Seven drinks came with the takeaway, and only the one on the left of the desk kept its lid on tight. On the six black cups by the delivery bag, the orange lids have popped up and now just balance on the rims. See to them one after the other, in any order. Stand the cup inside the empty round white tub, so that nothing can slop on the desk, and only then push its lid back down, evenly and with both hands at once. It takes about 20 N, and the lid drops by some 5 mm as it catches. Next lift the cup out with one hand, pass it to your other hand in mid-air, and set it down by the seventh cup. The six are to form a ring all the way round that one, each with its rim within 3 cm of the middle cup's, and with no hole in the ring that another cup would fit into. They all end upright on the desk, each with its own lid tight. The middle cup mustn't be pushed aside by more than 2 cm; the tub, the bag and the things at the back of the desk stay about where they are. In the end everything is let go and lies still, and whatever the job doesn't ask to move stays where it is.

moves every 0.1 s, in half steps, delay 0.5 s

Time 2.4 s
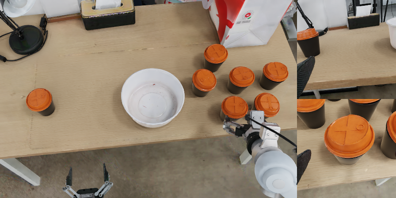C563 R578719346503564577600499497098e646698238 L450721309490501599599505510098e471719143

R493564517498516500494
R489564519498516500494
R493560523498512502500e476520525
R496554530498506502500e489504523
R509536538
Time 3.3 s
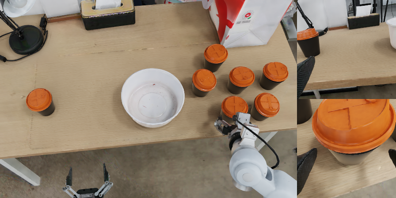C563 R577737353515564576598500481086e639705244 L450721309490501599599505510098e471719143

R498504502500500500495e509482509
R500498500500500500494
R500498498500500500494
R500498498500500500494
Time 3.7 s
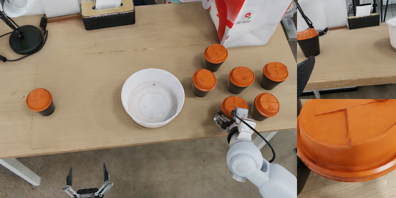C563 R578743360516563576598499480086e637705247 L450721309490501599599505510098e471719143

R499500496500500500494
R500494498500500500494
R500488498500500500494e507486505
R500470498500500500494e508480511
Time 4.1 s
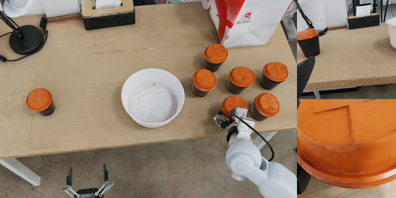C563 R578744360516564575598500480080e638704248 L450721309490501599599505510098e471719143

R502454502502500500494
R499448504502500500494
R502448502502500500494
R499458504502500500495
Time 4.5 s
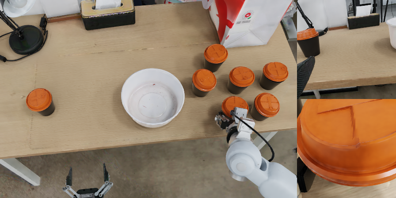C563 R578743359516564575598500480073e638704248 L450721309490501599599505510098e471719143

R501470504502500498507e510474514
R500484502e508476511
R502490502
hold
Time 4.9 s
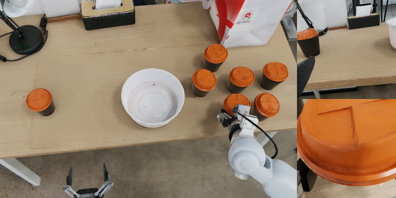C563 R578735359516564575598500480070e640700251 L450721309490501599599505510098e471719143

hold
hold
R492496501500496500490 L501498504498504500460
R486492502500492502490 L505498509496506499460
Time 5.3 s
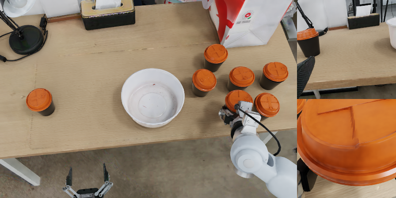C563 R578731359516563576598499480069e641697252 L450721309490501599599505510098e471719143

R469484504500484502490 L507490521492512499460e415510514
R458474508500478500490 L512486530488518498460e383514525
R448466513502474500490e509464520 L517478535490522503460
R441464514502472500490e511456524 L513478534490522503460
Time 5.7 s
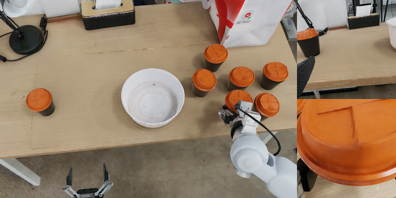C563 R578731359516563576598499480069e641697252 L450721309490502600599505510093e469719143

R444462512502472498490 L511478536490522503471e419520555
R443462514502470498490 L509476538490522503486e416518563
R442466512500470500490 L511476538489522504500
R443466514500472500490e502462525 L509476538489520504500
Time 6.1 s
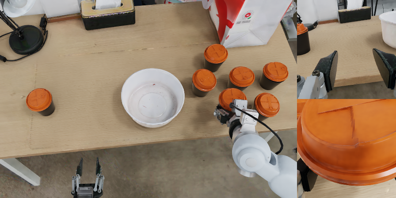C563 R569728360503564577600500496069e642694254 L453721314502512599600503498029e454722148

R437468513502470500490e500458528 L509478538489522504500
R443468516502470498490 L508478540489522504500e403488581
R441476516500472500490 L504480539489520506500e395474584
R435480515502472502490 L509484538487520508500
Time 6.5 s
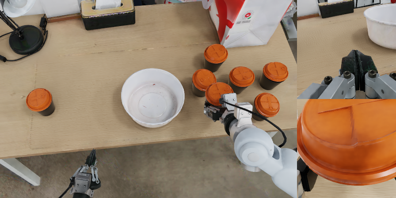C563 R558722362488564576599499516069e642689258 L456720320516521596599502483000e440725158

R435482515502470500490 L511484538487522508500
R437486515500470498490e490434541 L509482538489522508500
R437488519502470498490e484442542 L503488537488520510500
R437488519502470498490 L505488537488520510500e407394583
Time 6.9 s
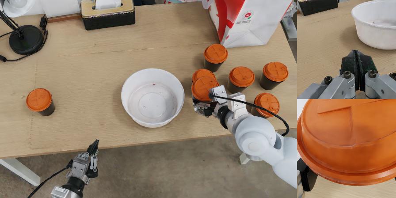C563 R545716364471564571593499538069e642682263 L459717327530531590595500468000e424725173

R435500517500470500490 L505488537488520512500e421392583
R433506515500470500490 L500488538488520512500
R437520513500470500490 L503484537488522510500
R437526513500468500490e461470543 L504480539490520511500e466406582
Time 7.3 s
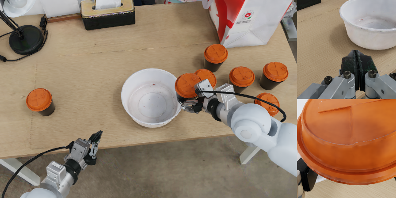C563 R531715365456564563582500558069e640673270 L462715334543541581588499453000e403712190

R446538512500468500490e459464543 L502480541490518513500e474404581
R451540515502468498490 L502480541490520513500
R458548514500470498490 L504480541492520513500
R458554512498472498490 L508480544492520513500
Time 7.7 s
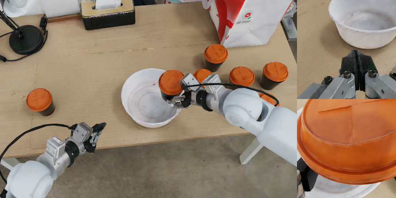C563 R516715368441563550564499577069e633667279 L466714341554552566578498438000e389692208

R460556510498472498490 L510480540492520513500
R460556510500472500490e436502539 L508478542492520513500
R468552510500478500490e443504532 L512482540492518511500
R478546509500484498490 L514486540494518511500
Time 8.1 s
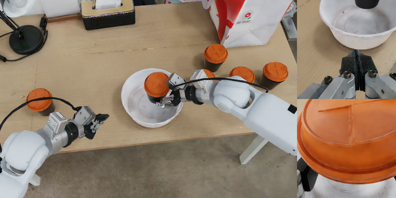C563 R506722370431563536546499589069e626664286 L468713347558561555570498428000e385677222

R485538506500492498490 L521492537494516511500
R494542501 L525492538495514509500e535452564
R498534498 L528496530497510506500e531454551
R498524498 L523500526499506506500
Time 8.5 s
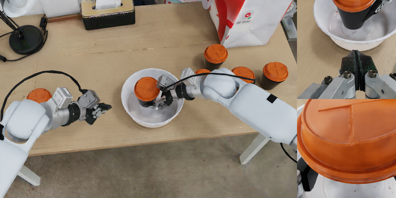C563 R498733371425563520526500597069e615665293 L471711354560569541558498419000e388666238

R498512498498498500520 L521504519
R498506498498498500520 L520506513
R500502500500500500514 L515504510e512476516
R500500498 L513506508e510470514
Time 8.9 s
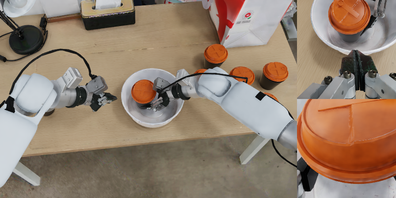C563 R496741372425564517521499598069e609667296 L476710361559575531548498413000e395659251

R503498496 L507504507
R508494497 L509502507
R525480496 L511502508
R539466494 L511504508e510476512
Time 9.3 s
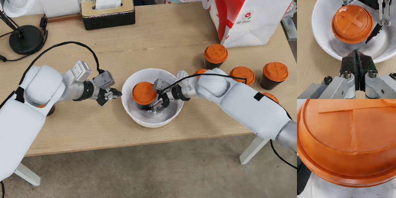C563 R496742372425564516520499598087e608668296 L480711364559575530547498412000e398655256

R550456493 L511506506e512470512
R552452491e548488475 L505504507
R546440492e542486476 L507502507
R533436497 L509502507
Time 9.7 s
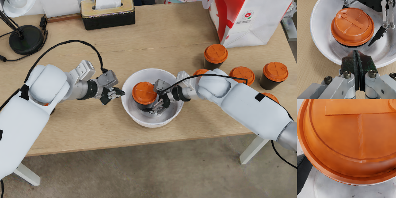C563 R497741371425564516520499598087e610667295 L482712365558576530547499412000e400652258

R518452499 L507502505e511478510
R506456501502500502460 L506502503e511472508
R498460500500500502460 L499502504
R496460501500500500460 L503500505
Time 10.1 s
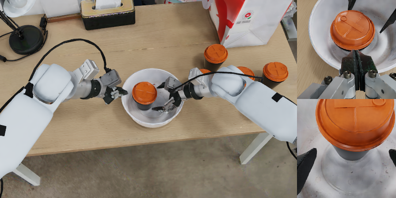C563 R506733369425565516520499598087e618664291 L484713366558576530547498412000e401649259

R496466501500500500460 L503500505
R496470499500498502460 L504500503e511476508
R498476500500498502468 Le511470506
R497480504502500500484 L497500504
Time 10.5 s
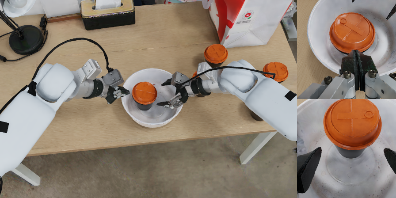C563 R510725369425564516520499598067e622661289 L485713367558576530547498412000e403646260

R498482502 L501500504
R498480502 L504500503
R500480502e500480500 L504500503e511480506
R500486502e500482500 Le509480505
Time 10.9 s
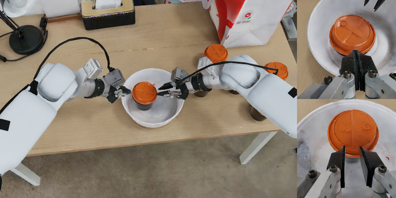C563 R509718369425564515520500598002e622658289 L486713368558576530547498412000e404644261

R502496502 L495500503
L497498504
hold
hold
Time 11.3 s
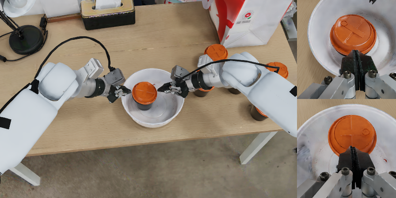C563 R509715369424564516520500598000e622657289 L487714368559575530547498412000e404641262

hold
R489504506 L509506507
R478508513 L518514517
R467518517 L531526523
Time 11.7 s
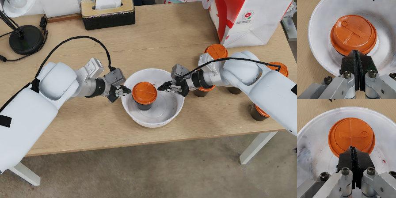C563 R509715369425564516520499598000e621655290 L487714368558576530547498412000e406640263

R463528519 L537534526e541504538
R476536511 L526536516e530502529
R492538503 L507542505
R502534500 L500534502
R500528500 L500530498
R500522498 L501520496
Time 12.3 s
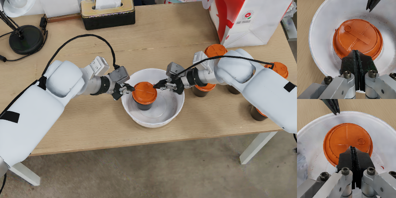C563 R504716372424564516520498598000e618656292 L491716372558575530547499412000e409641265

R501520496 L499518494
R503520494 L499520492
R505524493 L500522488e506494503
R505524491 L500524488e506492503
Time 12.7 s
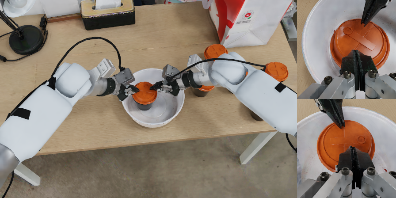C563 R502722373424563516520499598000e615658293 L493722374558576530547499412000e412642269

R505524491 L498524486495502503500
R505518493 L498520488
R505516495 L498520488
R505516495 L498518488
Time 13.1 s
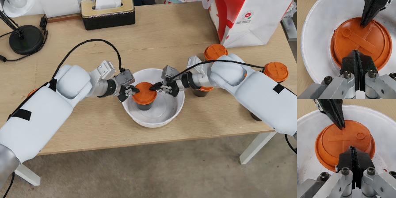C563 R502723373424563517520498598000e615659293 L493724374559575531548499412000e412642269

R505516495 L498518488
R502504498 L497508493
R500492502 L496496499
R506472499498500500540 L489480494498500502540
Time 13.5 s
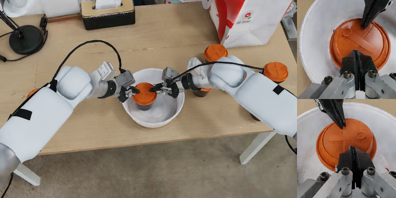C563 R502724373424563517520498598000e615660293 L493724374559575531547499412000e412641269

R513454496500500500540 L483464491500500502540
R529434492502500500540 L471444480500500500540
R540422488502500502540 L458436468500500500540
R533432493502500502540 L461448474500500500540
R521450495504500503540 L472464484502500500540
R507470497504500503530 L487486490500500500530
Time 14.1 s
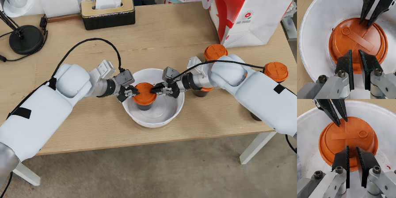C563 R503723372425564515520500598018e616659293 L492722373558576529547498412018e412639268

R500482502502500502517e502484498 L495496493500500500517e501486496
R497486504502500500507e498484502 L499500496500500500507e504488499
R499488506
R495488503
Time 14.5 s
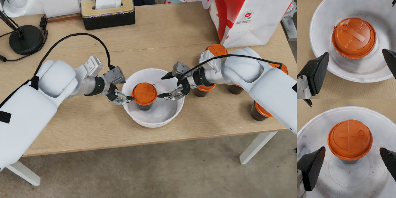C563 R511712369425564515520500598081e622654289 L485711368558576530547498412080e407634262

R496490501
R496490501
R498492502
R498494502
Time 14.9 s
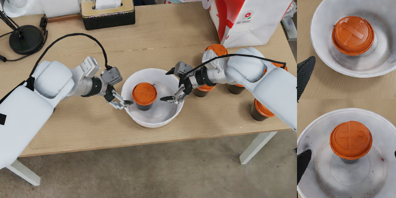C563 R511711369425564515520500598097e623652288 L485710367558576529547498412097e406632261

hold
hold
hold
hold
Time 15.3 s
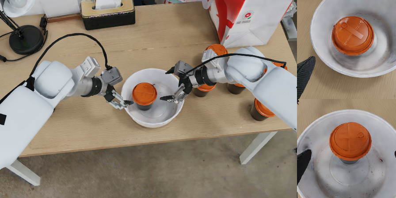C563 R511710369425564516520499598097e623652288 L485710367558576529547498412097e406632261

R498512502500500502495
R496526501500500502495
R492554501498500500494
R488570500498500498494
R486580498498500498494 Le510484503
R486580496498500500495 Le512482504
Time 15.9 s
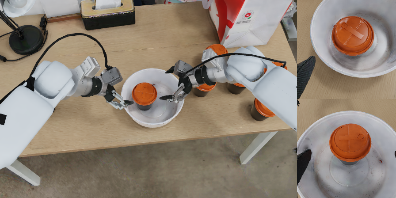C563 R511710369425564516520499598097e622652289 L485710367558576529547498412097e406632261

R486580498
R484580500
R473570502
R465560503
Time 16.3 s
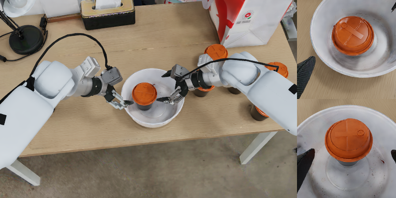C563 R508720370424563517520498598089e620656290 L485710367559575529547498412097e407631261

R463550503
R463544503e466534513 Le512484504
R473536502e473530508 Le512482504
R478526501
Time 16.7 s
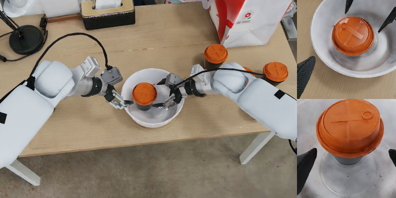C563 R504732371424563517520499598086e616662292 L485710367558576530547498412097e407630261

R492516501498500500495
R498508500498500500495
R502504498500500500494
R503504496500500500494
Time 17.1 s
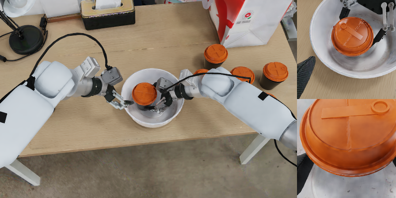C563 R496741372424563516520499598086e609667295 L485710367558576529547498412097e408628261

R505504497500500500494
R506504499500500500494 Le510488503
R504494499500500500494 L500496500500504500500e510486503
R502484498500500500494 L498492498
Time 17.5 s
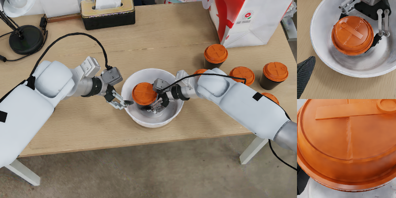C563 R495743373424563516520499598082e607668296 L485710367558576529547498412097e408628261

R502458498500494500494 L499480496500510500500
R500436500500488500494 L499470490500516500500
R503418505502482500494 L497458490500520500500
R500410498502476500494 L498452486500522500500
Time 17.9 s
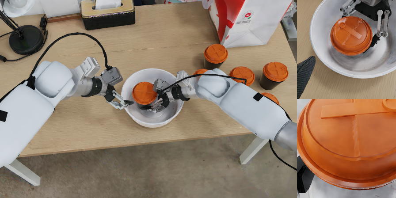C563 R495743373424563516520499598075e608668296 L485710367558576529547498411097e409626261

R503416482502474500495 L496450489502524500500
R505426468502474498495e495476503 L498450488502524500500
R506446458502478498507e504486499 L497456492500520502500
R500452458502482502500 L499462492500518500500
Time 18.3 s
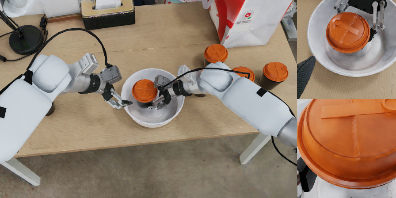C563 R496734371423563510513501599070e608664296 L485706364561576523538498407097e411624262

R503470468500486500500 L500476498502510500500e505502507
R504482484500492500500 L500488500500504500500
R503490490 L503492496
R501496492
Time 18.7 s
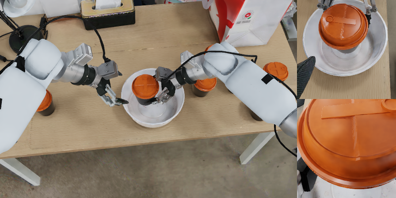C563 R497719366423564496495500600069e606658298 L485696361564576512521498402097e414622263

R503498496
hold
hold
hold
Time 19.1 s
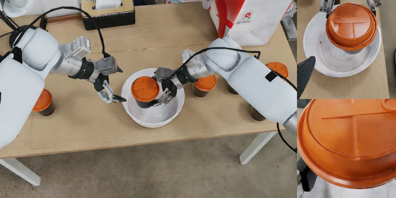C563 R497713360423563489486500599069e607656297 L485692360564576508515498401097e415621264

R502500500500498500490 L508510499500502500500
L516520502
L530540504
L540552504
L547546499
L546534501
